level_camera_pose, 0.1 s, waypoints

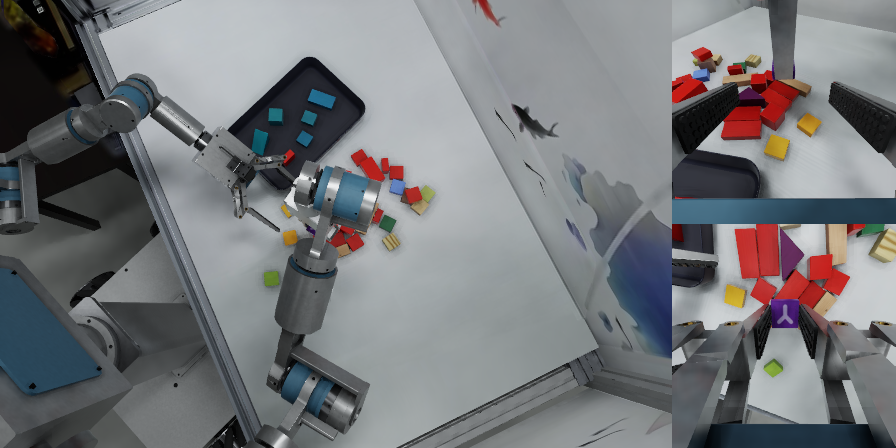R -41 998 158, -1 100 0, 82 0 -57, 28. L -88 1000 190, 71 50 -50, -57 0 -82, 88. Camera 1096, 0 99 16, 100 0 0
R490750289499600500582500443028 L478750297571550450443500418088

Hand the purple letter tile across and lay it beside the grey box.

R488750291499600500583500444000 L478750297570551450443499418082
